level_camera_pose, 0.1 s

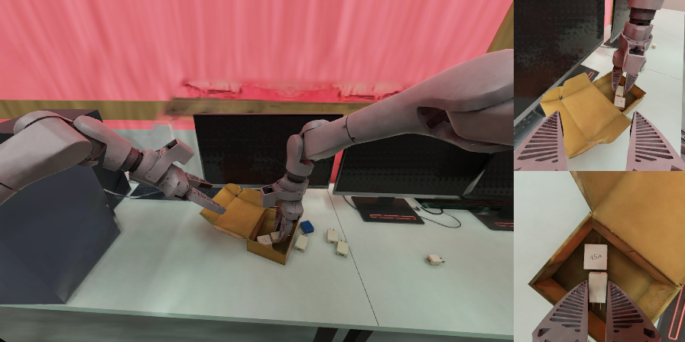R 81 577 488, -14 99 -3, -25 0 97, 31. L -125 411 490, 63 71 32, 46 0 -89, 119. Base. Camera 607, 0 54 84, 100 -1 0
R520644372486599497475500597031 L469603372563571532546500411119 B500500500

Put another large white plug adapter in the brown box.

R520645372486599497475500597046
